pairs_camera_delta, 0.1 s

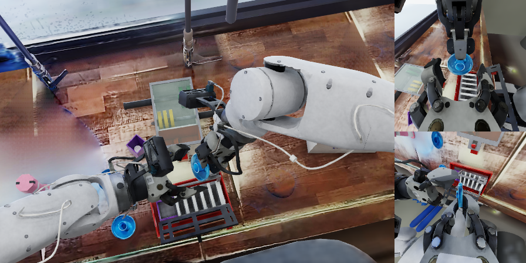R 16 65 708, -39 50 77, 83 -16 53, 9. L -4 80 722, 90 -24 36, 37 86 -36, 78. Camera 898, 0 -38 -92

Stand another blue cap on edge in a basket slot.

R: position x=+11 y=+17 z=+13 rotation rx=+2.6 ry=+8.1 rz=-0.6 grip=-9 | L: position x=-28 y=+10 z=-5 rotation rx=-0.8 ry=-1.7 rz=-0.4 grip=+1
